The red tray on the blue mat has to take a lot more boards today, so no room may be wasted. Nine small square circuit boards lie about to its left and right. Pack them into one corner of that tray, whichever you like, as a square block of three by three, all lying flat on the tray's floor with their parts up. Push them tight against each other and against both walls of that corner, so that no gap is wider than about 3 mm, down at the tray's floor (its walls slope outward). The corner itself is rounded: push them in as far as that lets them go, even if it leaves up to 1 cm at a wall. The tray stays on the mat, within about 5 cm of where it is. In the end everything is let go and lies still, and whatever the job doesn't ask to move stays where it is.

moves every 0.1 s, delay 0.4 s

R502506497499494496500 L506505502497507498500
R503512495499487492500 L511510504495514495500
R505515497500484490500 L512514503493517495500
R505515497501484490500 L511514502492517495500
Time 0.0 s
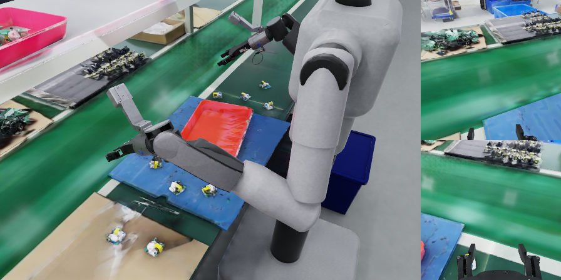C540 R510646553420558517521500598071e617637494 L436646412441558556569500572071e546635353

R505515496501485489500 L512513503492517495500
R504515496501485489500 L511512503492517496500
R504514496502484490500 L512513503492517497500
R504515497503484490500e505471538 L512513503492516497500
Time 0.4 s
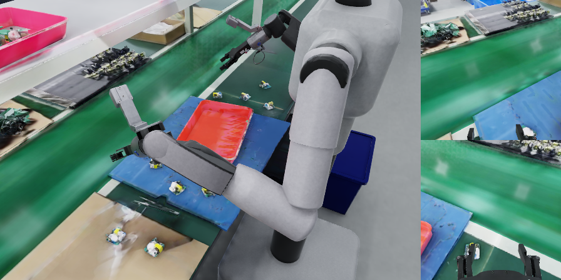C540 R511650551425566502503501600071e620634503 L440650414456565562582500558071e542631346

R505515496503485490500e504468538 L512513503492516497500
R507516499505485489500 L511512503491517498500e473473484
R504509499503490494500 L505507501494510499500e481477486
R502507500503492495500 L504507499494509500500
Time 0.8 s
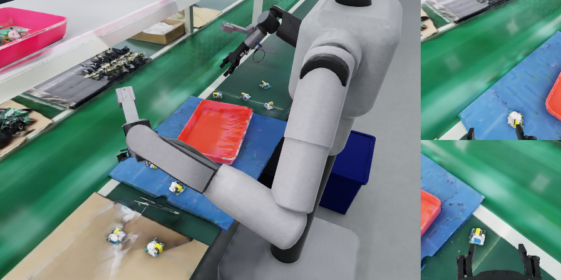C540 R512657547438577485478502598071e621625518 L447656416478575563594499534071e531622337

R503509498503491494500e497478520 L507508501495510500500
R502508498503490494500e497475522 L507508501495510500500
R503505503503494496500 L503504500497506500500e487483493
L502503500497505500500e487481492
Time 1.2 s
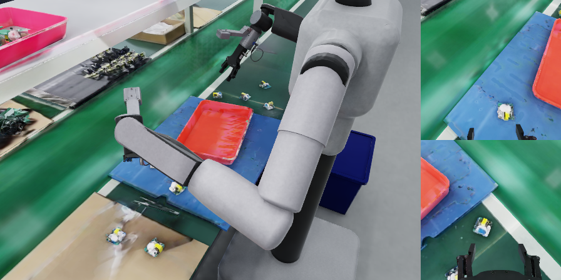C540 R514662546449584479463500593071e620616528 L451659418491581558599499516071e524615333

L502504498496506500500
Re504488507 L504504501496506500500
Re505485509 L503504501496506500500
R502500503 L503504501497506500500e489487498
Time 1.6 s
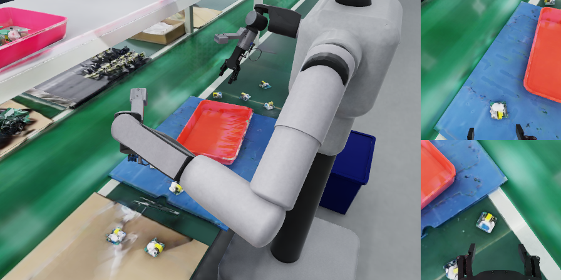C540 R515664546456587477455500589071e620610533 L453662418497583555600500506071e519610331

L501503500498504501500e490485496
L499502498498502501500
hold
hold
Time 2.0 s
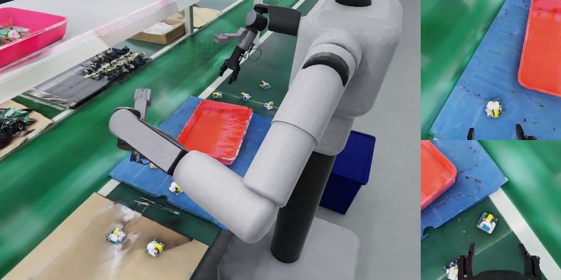C540 R515664545456587477455500589071e620608535 L455663419502586552600499498071e516607331

hold
hold
L502507508500493500490
L503515516500486500490
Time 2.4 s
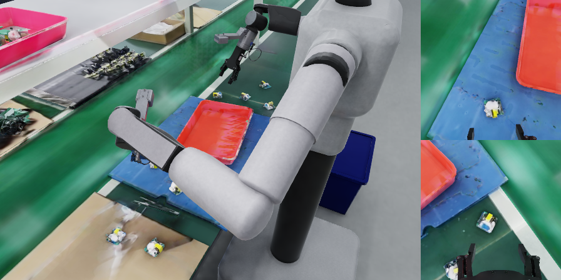C540 R515664546456587477455500589071e620607535 L455664419503586550600500495071e514605331

L508521523501488499493
L508523523501490499500
L504520517500494499500
L504517513
L499510505500500500492
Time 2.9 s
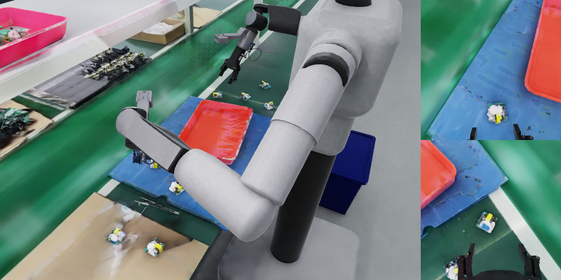C540 R515664546456587477455500589071e620607535 L455668422496587550600501507062e515608332

L499504503500500500492
L499501500500500500486
L500500501500500500490
L500500500500500500494
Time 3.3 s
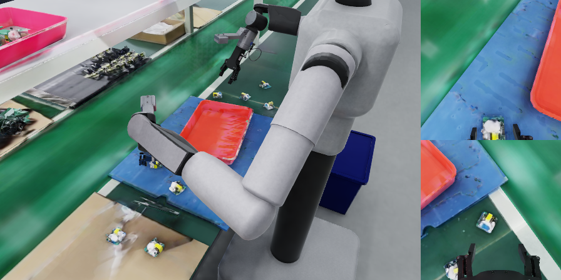C540 R515664546456587477455500589071e620607535 L456675428494587550599499514060e517614337

hold
hold
hold
L500500500500500500480
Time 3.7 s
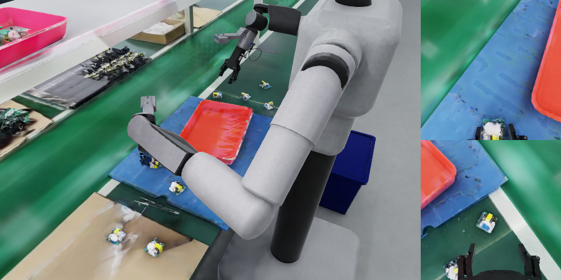C540 R515664546456587477455500589071e620607535 L456676429494587550599499514046e517615337

L500500500500500500480
L500500500500500500487
L500500500500500500490
L500500500500500500490
L500500500500500500490
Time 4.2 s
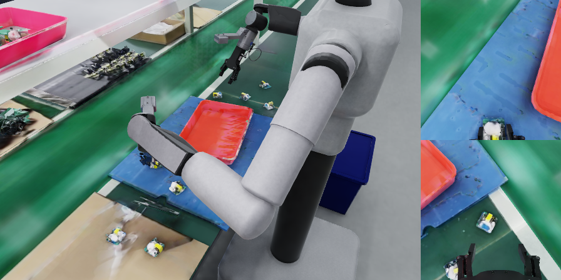C540 R515664546456587477455500589071e620607535 L456676429494587550599499514038e517615337

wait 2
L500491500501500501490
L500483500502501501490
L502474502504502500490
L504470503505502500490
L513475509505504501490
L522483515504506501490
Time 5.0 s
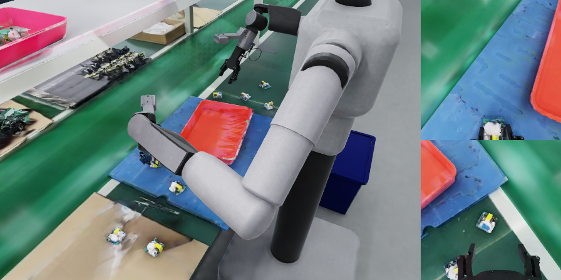C540 R515664546456587477455500589071e620607535 L456674429493586550599500513036e517614337

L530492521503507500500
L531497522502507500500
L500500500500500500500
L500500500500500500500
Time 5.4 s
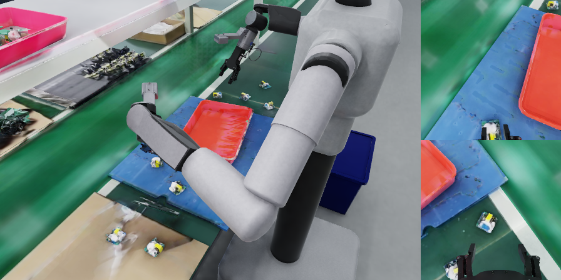C540 R515664546456587477455500589071e620607535 L459663432495583556600500509027e517612334

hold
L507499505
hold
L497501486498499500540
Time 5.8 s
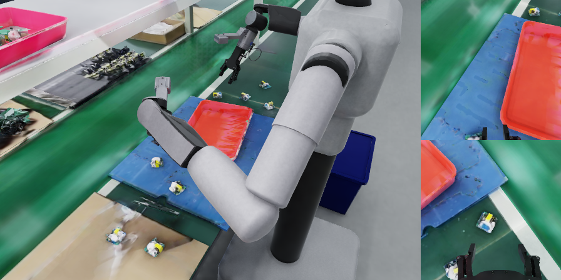C540 R515664546456587477455500589071e620607535 L465662435498582558600500504026e518613335

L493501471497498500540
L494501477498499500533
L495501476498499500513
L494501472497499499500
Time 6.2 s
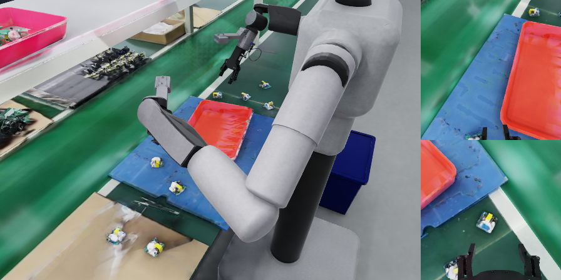C540 R515664546456587477455500589071e620607535 L466662435498582557600500503037e519612333

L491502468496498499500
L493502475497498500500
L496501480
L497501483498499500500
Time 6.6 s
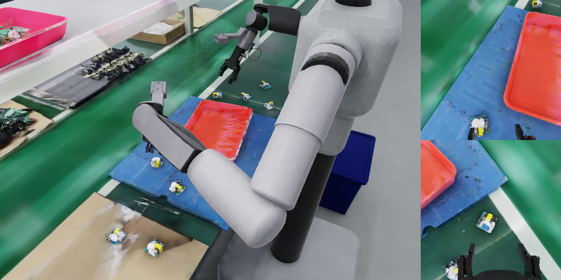C540 R515664546456587477455500589071e620607535 L463662425497584555600500505069e520608329

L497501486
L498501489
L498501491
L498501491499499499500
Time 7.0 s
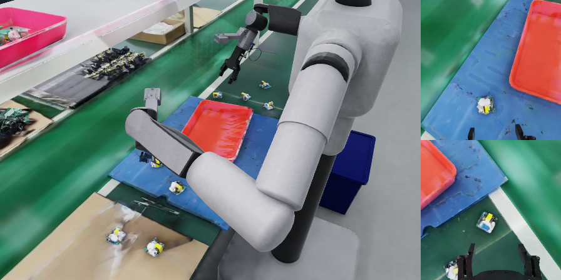C540 R515664546456587477455500589071e620607535 L461662417496585552600500506069e521604325

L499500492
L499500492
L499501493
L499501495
